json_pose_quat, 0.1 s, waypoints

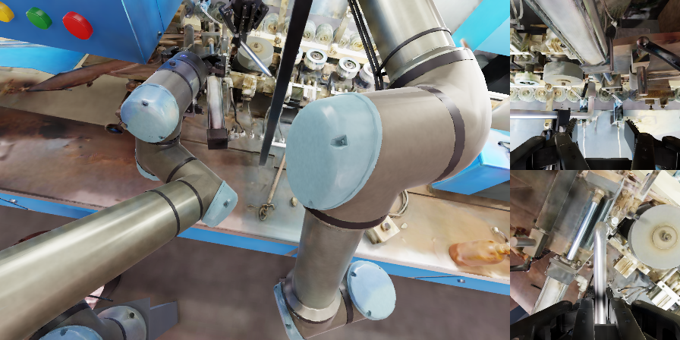R 648 -115 371, -5 10 -99, 37 -92 -11, 15. L 586 -14 388, 89 -32 -31, 34 94 0, 59. Camera 70 1 768, 42 -18 -89, -19 -98 10
{"right": {"position": [0.648, -0.115, 0.371], "rotation": [0.055, -0.980, -0.191, 0.015], "gripper": 0.015}, "left": {"position": [0.586, -0.014, 0.388], "rotation": [0.577, 0.140, 0.798, -0.099], "gripper": 0.059}}

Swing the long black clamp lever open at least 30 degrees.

{"right": {"position": [0.649, -0.117, 0.373], "rotation": [0.055, -0.978, -0.199, 0.015], "gripper": 0.000}, "left": {"position": [0.586, -0.015, 0.388], "rotation": [0.578, 0.139, 0.798, -0.099], "gripper": 0.060}}
